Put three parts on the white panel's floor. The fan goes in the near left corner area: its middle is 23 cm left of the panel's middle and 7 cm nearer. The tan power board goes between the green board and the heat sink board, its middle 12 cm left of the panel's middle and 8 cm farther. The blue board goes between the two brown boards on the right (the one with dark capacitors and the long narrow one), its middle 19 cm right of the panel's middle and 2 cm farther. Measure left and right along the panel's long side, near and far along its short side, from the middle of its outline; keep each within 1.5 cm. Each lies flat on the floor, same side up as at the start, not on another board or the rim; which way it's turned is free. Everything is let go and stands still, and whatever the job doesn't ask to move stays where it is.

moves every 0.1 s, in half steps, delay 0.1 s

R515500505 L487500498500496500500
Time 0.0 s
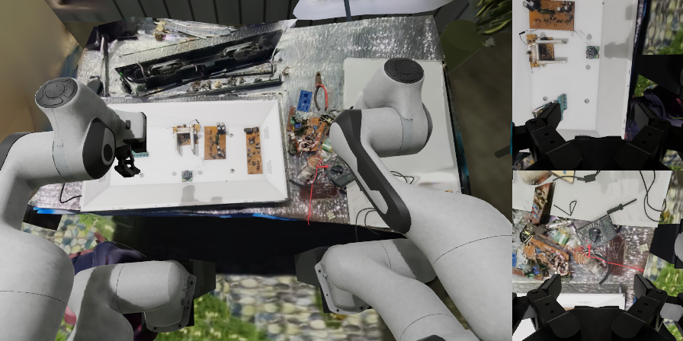C571 R567690337501600500507500400085e576605219 L416685327501600505510505401085e426606205

R530502511499500496500 L473500497500492500500
R571510524501498492500 L441500490500482500500
R597518532500496490500 L422500485500474500500
R619534528500496490500 L409500478500470500500
R619542519500496488500 L410500475500470500500
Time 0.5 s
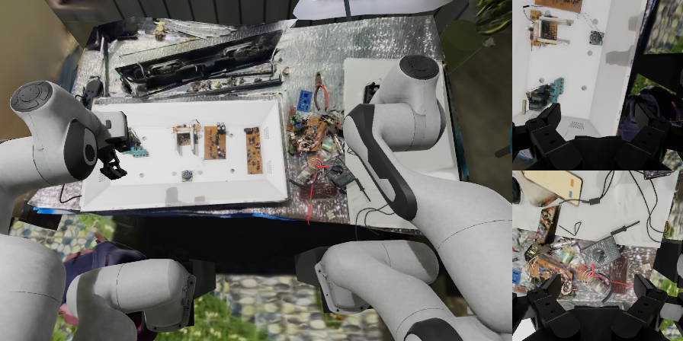C571 R583693341507600500508500400085e574603224 L404685325501600505525505403085e428606205

R616554510501494486500 L413500469500470500500
R614560502501494486500 L414500464500470500500
R614566490502496487500 L415498458500470502500
R611566484502496487500 L419498454498470502500
R608566477502496487500 L422500447498468500500
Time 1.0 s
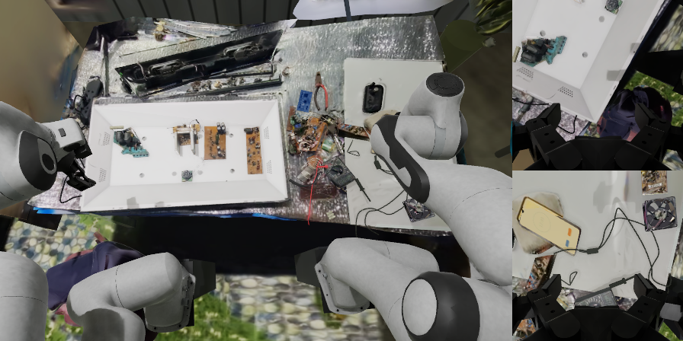C571 R613707341518598501512499401085e574599234 L381685316499600505552505414085e433606205

R607568471502496487500 L423500445500470500500
R607564463504496487500 L426498440500470500500
R608560456504494487500 L432498437500470500500
R604554445502494487500 L437500432500470500500
R603554439501496486500 L439500430500470500500
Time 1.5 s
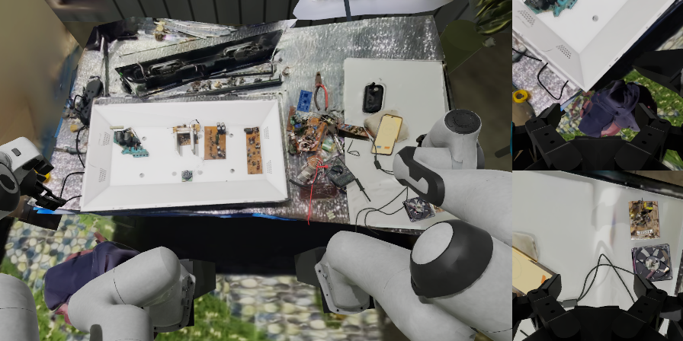C571 R641723331529596504515500401085e577597246 L361685301498600505574505433085e438607205

R596552434503496485500 L452500437500474500500
R591552429504496487500 L462500448498480500500
R576552434502496489500 L478498467498486500500
R567552441502496489500 L484498477500490500500
R540552464503498491500 L494498491
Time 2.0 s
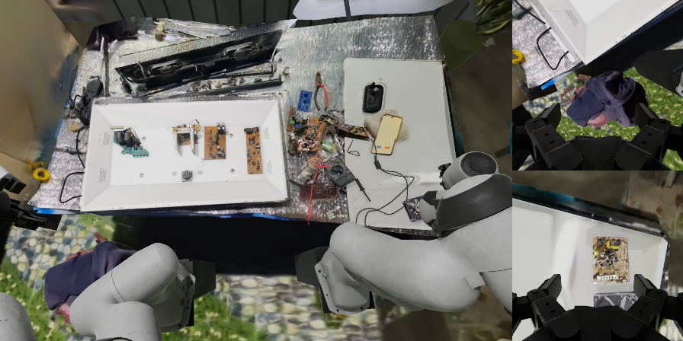C571 R664736313539592507518500402085e587598258 L351685287497600504586505449085e442608206

R528552475 L497500496
R515538493
R508524501
R503508504
hold
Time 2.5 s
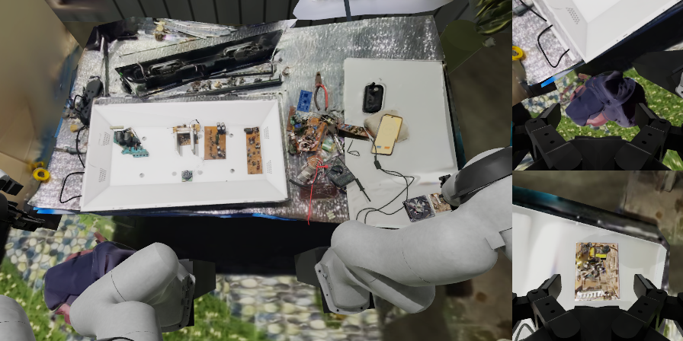C571 R669746309541591508519500402085e599602269 L351685287497600504586505450085e443608205

hold
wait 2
R504522501
R509540505498498500500
R509536505
R512524508
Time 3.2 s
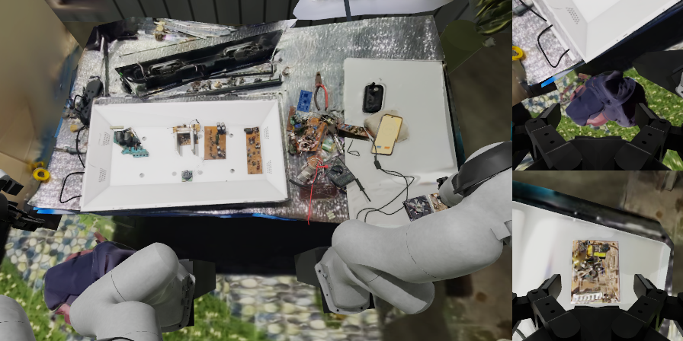C571 R669751309541591507519499402085e603605273 L351685287497600504586505450085e443608205

R509514503
R512520498
R509516503
R507510505
R506508501
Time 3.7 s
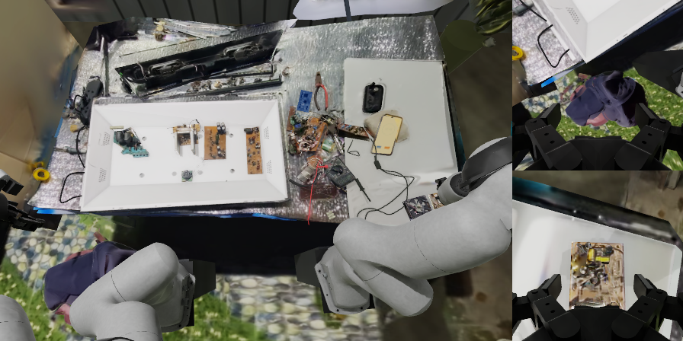C571 R672756310541591507520499402085e608608277 L351685287497600504586505450085e443608205

R506514499
R506512501
R507510503
R507512503
R504510501
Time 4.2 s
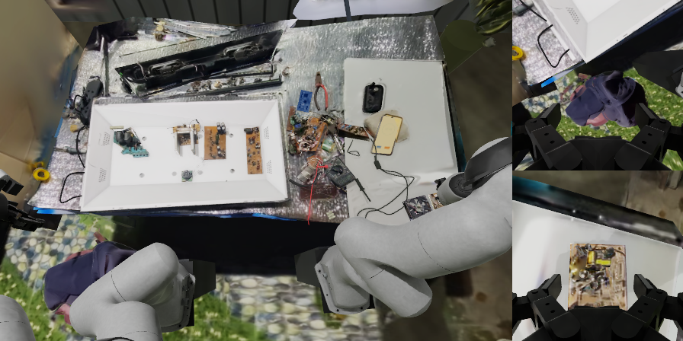C571 R673758310541591508520499402085e611610277 L351685287497600504586505450085e443608205

R502504502
hold
hold
R500498500502500500460
R500498500502500500460
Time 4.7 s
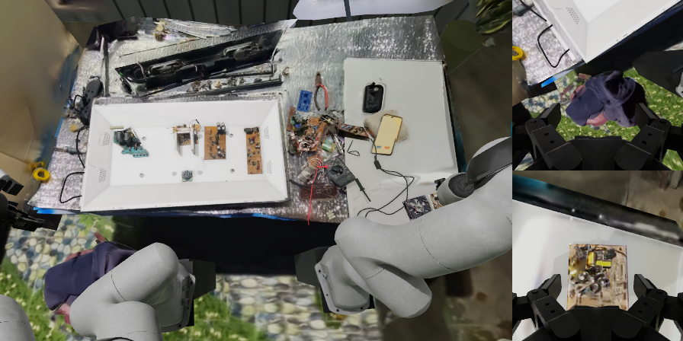C571 R673760310541591507520499402085e612611278 L351685287497600504586505450085e442608205

R502498498500500500460
R502500498498500500460
R498502500500500500460
R498502500500500500460
R498498500500500500460
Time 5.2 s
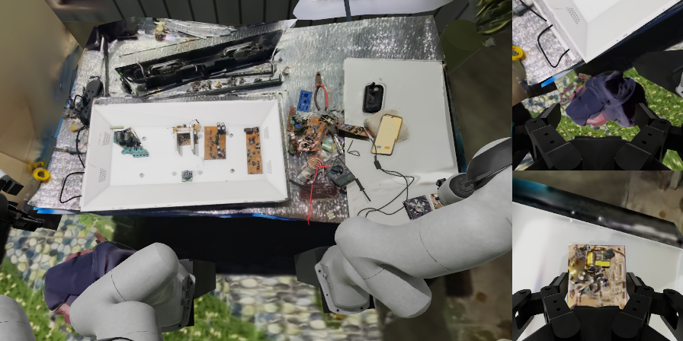C571 R674759310541591508520500402066e611610277 L351685287497600504586505450085e442608205

R498492500
R498478500
R498464500
R502444500
R500436498
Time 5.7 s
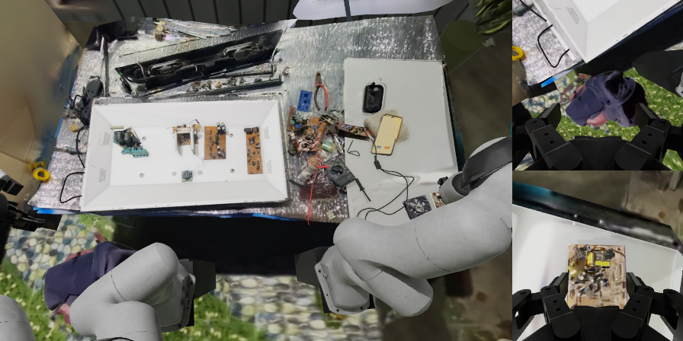C571 R673756310541591508520499402066e609609277 L351685287497600504586505450085e442608205

R500438498
R498446498
R499472496
R500490498
hold
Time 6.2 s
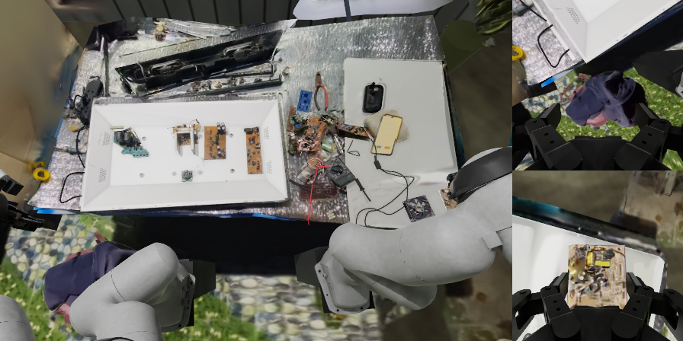C571 R673743310541591508519499402066e597602269 L351685287497600504586505450085e442608205

R503498504
R503496504
R502496502
R502496502
hold
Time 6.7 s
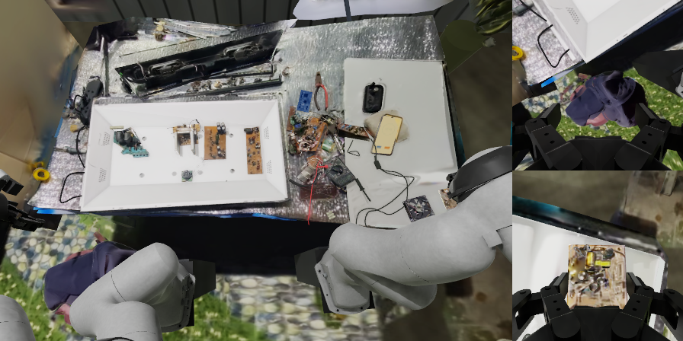C571 R673743310541591508520499402066e598602269 L351685287497600504586505450085e442608205

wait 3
R495484505500494500490
R492466512500488500490
R465446543500478500490
R440442572498470500490
R414456597498466502490
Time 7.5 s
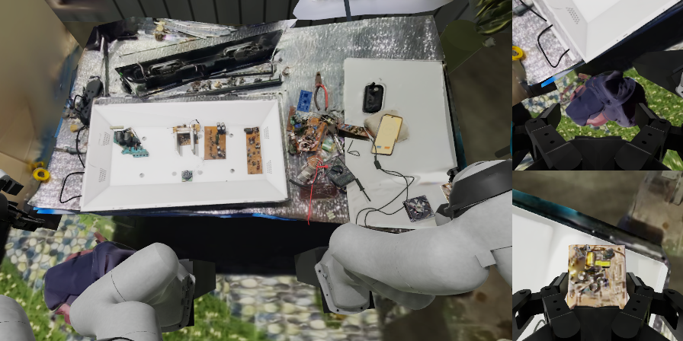C571 R669735316540591514532500405066e592599262 L351685287497600504586505450085e442608205

R412472599498464502490
R409488595500464500490
R407494594500464500490
R400498591500464500490
R398500589500464500490
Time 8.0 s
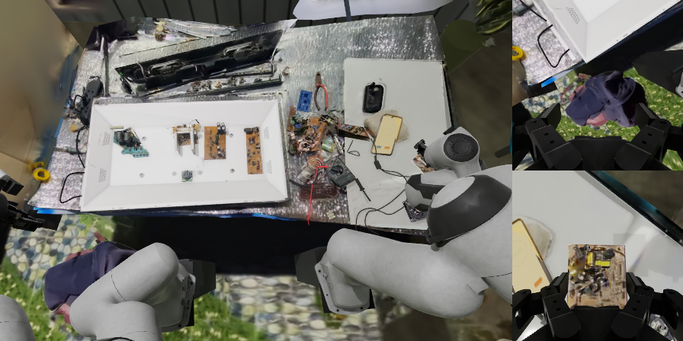C571 R645729342533591526562500422066e584598259 L351685287497600504586505450085e442608205

R393502586500464500490
R393504584498464502490
R390502580498464502490
R388500577500462500490
R385502571500462500490
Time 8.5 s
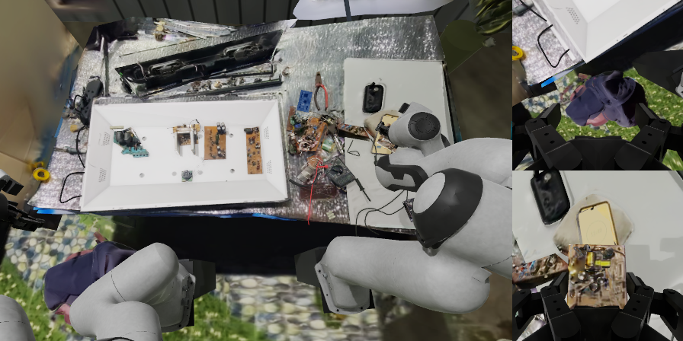C571 R616729364522591536586500448066e581598265 L351685287497600504586505450085e442608205

R384504567500464500490
R380504566500464500490
R377502562500464500490
R378502556498464502490
R374502555498464502490
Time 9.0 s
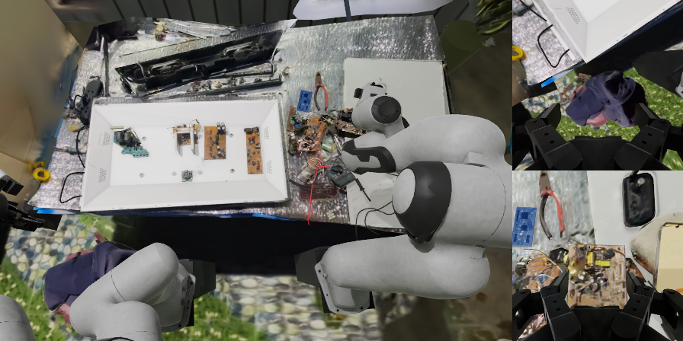C571 R584729380508591541598500481066e576599274 L351685287497600504586505450085e442608205

R371502549500462500490
R372504545500464500490
R371504539498464500490
R367502538498462500490
R366502534498462502490
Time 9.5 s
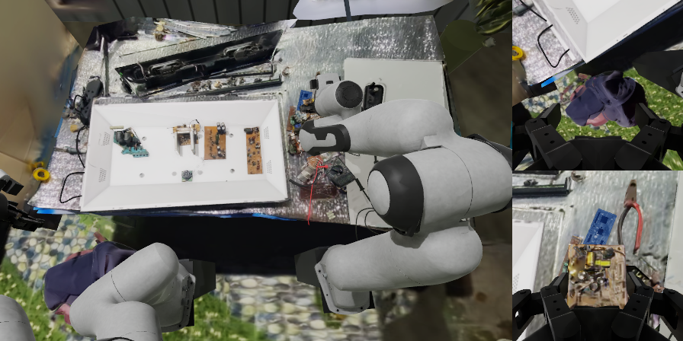C571 R553729390495591542599499513066e569602282 L351685287497600504586505450085e442608205

R367504530498464502490
R366504522498464500490
R361502521500464500490
R360502515500464500490
R364504512498462500490
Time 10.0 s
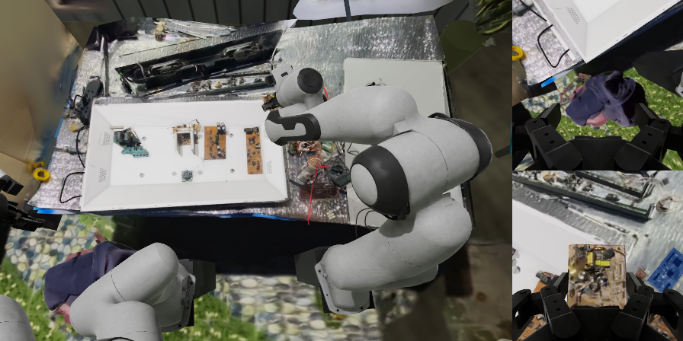C571 R518729397481591537589500546066e564606291 L351685287497600504586505450085e442608205

R363504508498462500490
R363500504498464502490
R364502498500464500490
R360502492498462500490
R360502490498462500490
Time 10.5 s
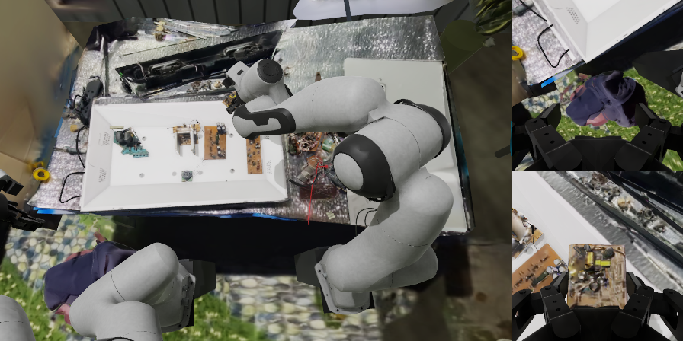C571 R478729397468591528565500576066e557615303 L351685287497600504586505450085e442608205

R362502488498462500490
R365504481500464500490
R362502476498464500490
R363502470498464500490
R367502471498462500490
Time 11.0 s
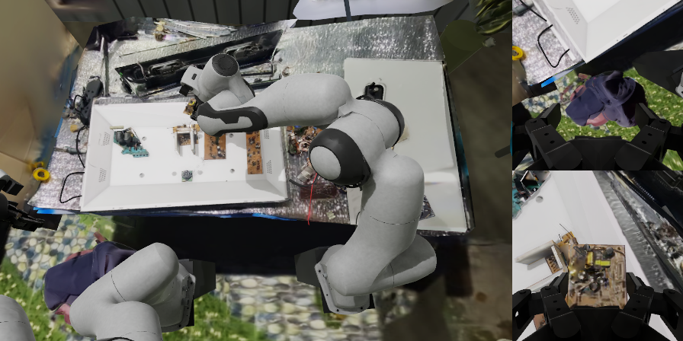C571 R446729392461591516537500593066e549625311 L351685287497600504586505450085e442608205

R368512465500462500490
R369520460498464500490
R383532460498468500490
R398538463500470500490
R429544476500480498490
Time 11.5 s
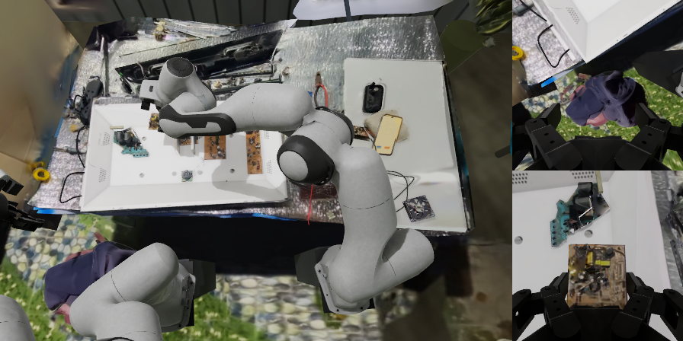C571 R411734380457590500501500600066e532645317 L351685287497600504586505450085e442608205

R446546481500488498490
R472536493
R489526498
R500510502
hold
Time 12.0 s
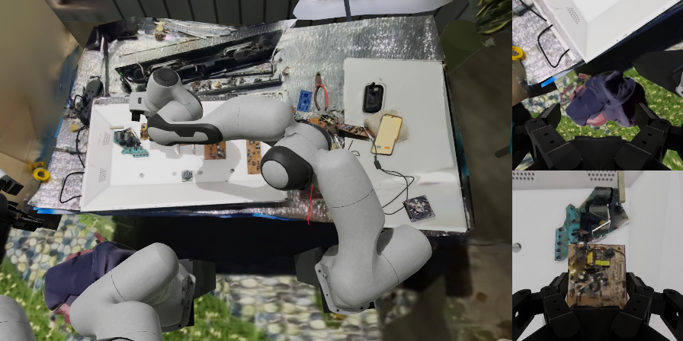C571 R402742377458591497493500600066e524658316 L351685287497600504586505450085e442608205

hold
R498502498
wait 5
R498514500
R496528501498502502490
R496538503
R496536503
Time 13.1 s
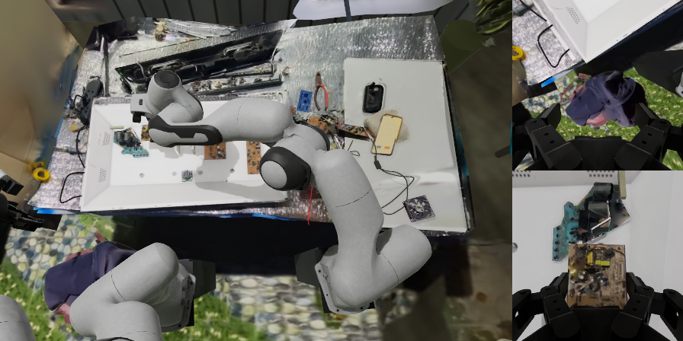C571 R401745377458591497494501600066e524659316 L351685287497600504586505450085e442608205

R496530503
R494528503502498502490
R496520503
R501518504
R500512502
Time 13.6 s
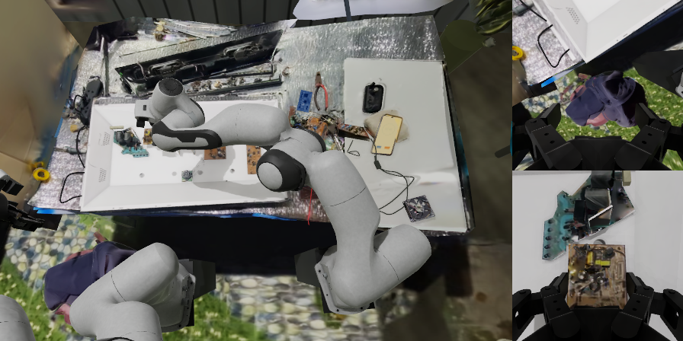C571 R400754377457590497493500600066e522665317 L351685287497600504586505450085e442608205

R500516502
R500514500
R498512502
R498510502
R500512502
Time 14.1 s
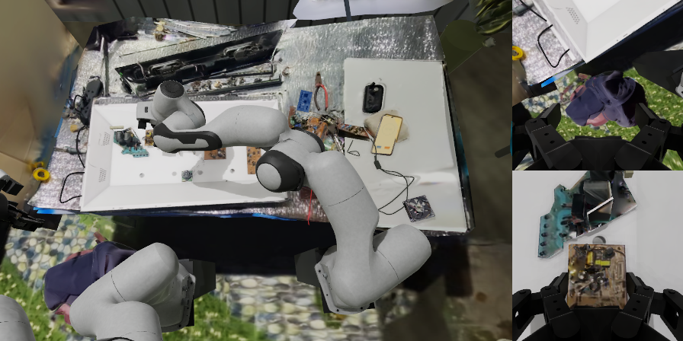C571 R400757377457590497493500600066e522667317 L351685287497600504586505450085e442608205

R500510500
R500506502
R500506500
R500506500
R502506500
R502506500
R502506500
R502506500
R502506500
R502504500
R502504500
R502504500
R502504500
R502504500
R502504500
R502504500500500500516
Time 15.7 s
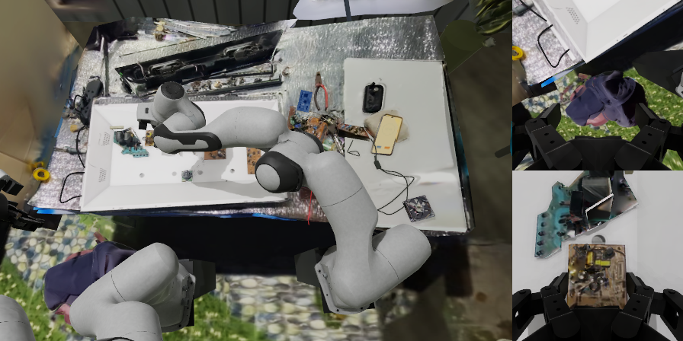C571 R400758377457590497493500600066e521669317 L351685287497600504586505450085e442608205

R502502500500500500516
R502502500500500500516
R500498500500500500511
R498494500
R498496500
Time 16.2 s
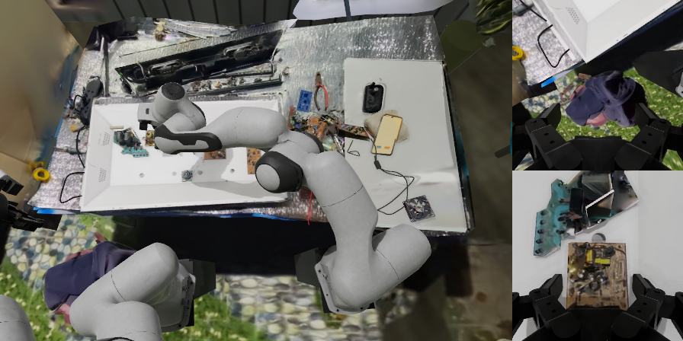C571 R400759377457590497493500600082e521669317 L351685287497600504586505450085e442608205

hold
hold
hold
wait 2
R506488499
R510480500
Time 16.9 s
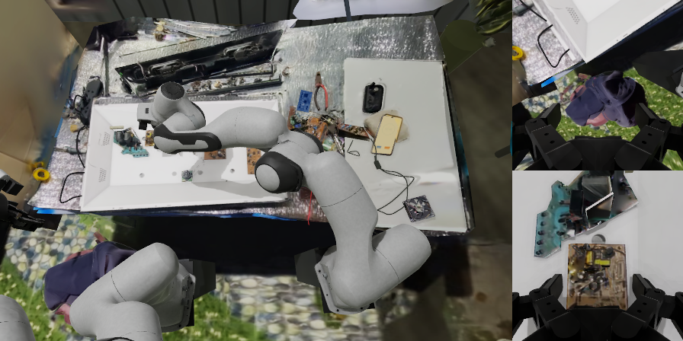C571 R400759377457590497493500600082e522668317 L351685287497600504586505450085e442608205

R522456500
R531440501
R548414506499516496478
R559400510499532492478
R586412515500540490481
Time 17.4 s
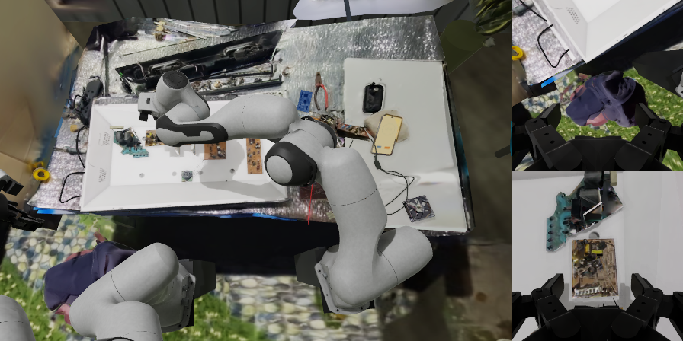C571 R408743379458591500501501600074e528654317 L351685287497600504586505450085e442608205

R607436520498542490490
R627468528498544490500
R629478530498544490500
R624488525498542490500
R626496524496542491500
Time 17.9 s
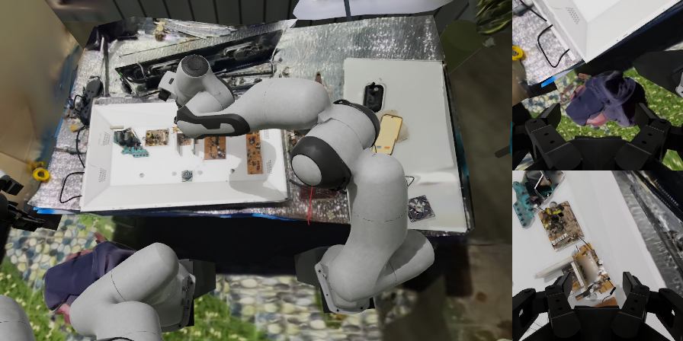C571 R433730386468594512537501593060e540630311 L351685287497600504586505450085e442608205

R629502528494542491500
R629502530494542491500
R625500527495542493500
R627500526495542493500
R627500528493542493500
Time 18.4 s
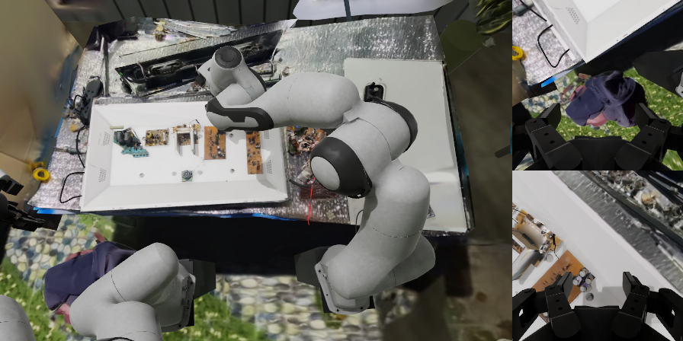C571 R470730395483597517573501569060e549619305 L351685287497600504586505450085e442608205

R627500528491542494500
R625500527491542494500
R627500526491542494500
R625500527491542495500
R623500529491542495500
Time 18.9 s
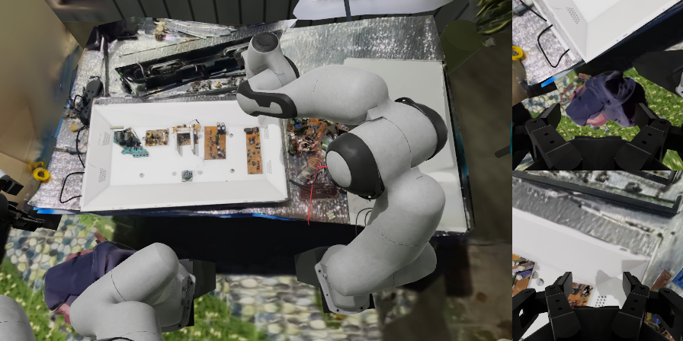C571 R500730403494599514592500539060e556615303 L351685287497600504586505450085e442608205

R625510529489542498500
R623516529489542498500
R617534530490540500500
R611548529490540500500
R587564523490538500500
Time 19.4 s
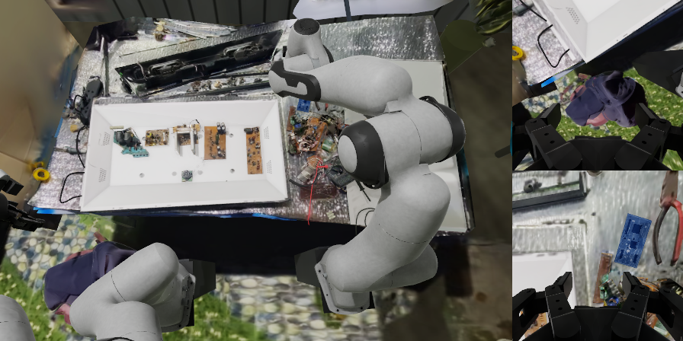C571 R536734411500600505600500496060e564617307 L351685287497600504586505450085e442608205

R573568520492534499500
R541564511496520501500
R524558508498510500500
R509538503
R502524502
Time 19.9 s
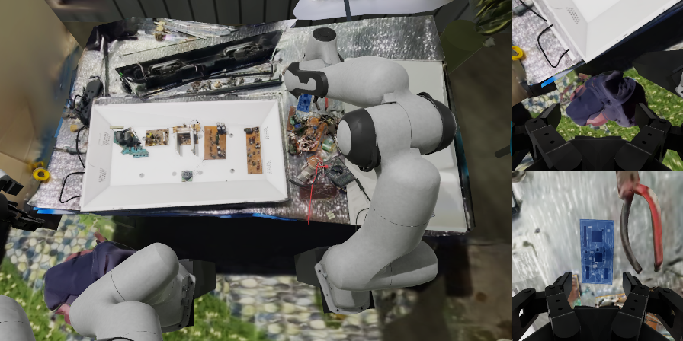C571 R550749414500600499597500476060e566624315 L351685287497600504586505450085e442608205

R500508502
hold
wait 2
R500516502
R498528502
R499530504500498500500
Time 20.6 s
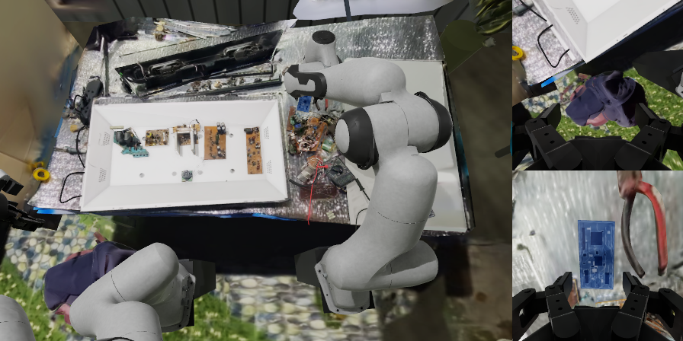C571 R550753415500600499597500475060e566626317 L351685287497600504586505450085e442608205

R500522502
R500512502
R502514500
R500512500
R500512502
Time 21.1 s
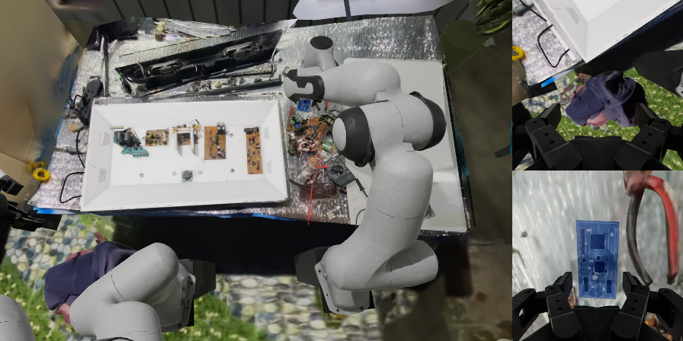C571 R550759415500600499597500476060e566630319 L351685287497600504586505450085e442608205

R500510502
R502512500
R502510500
hold
hold
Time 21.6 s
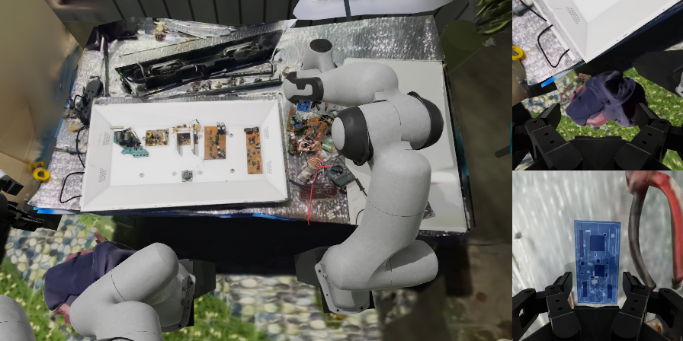C571 R550761415500600499597500476060e566631320 L351685287497600504586505450085e442608205

hold
hold
R500500500500500500460
R500502500500500500460
R500502500500500500460
R508504497500500500460
